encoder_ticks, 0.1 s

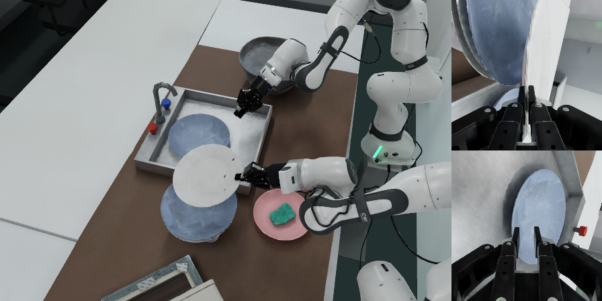R joints 102 -42 -99 -146 -28 185 -117, 565 -234 112, 47 60 -64, 49 42 76, 21. L joints 28 -50 -81 -157 -25 189 -136, 466 117 202, 89 -1 -45, 45 14 88, 6. Camera 301 799 1192, 19 -60 -77, -96 -29 0
3207,1569,920,389,1729,4150,719,21,2366,1478,1130,260,1764,4195,501,6

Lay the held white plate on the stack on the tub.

3318,1647,821,425,1749,4207,727,22,2397,1408,1075,225,1740,4217,465,0
